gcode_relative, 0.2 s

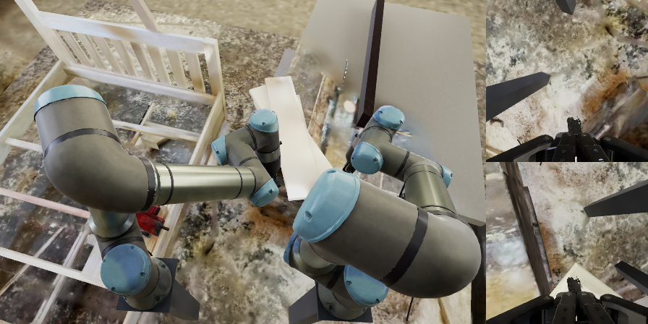R 362 -329 90, -5 13 -99, -85 51 11, 0. L 325 -84 78, -13 -15 -98, 93 34 -17, 0. Camera -153 -3 987, 53 2 -85, 4 -100 0

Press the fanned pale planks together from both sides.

T1 G91 G1 X3.2 Y-2.8 Z-1.5 A-0.3 B-1.1 C4.3 S0.0
T2 G91 G1 X-0.8 Y-0.3 Z-4.6 A0.0 B0.0 C0.0 S0.2
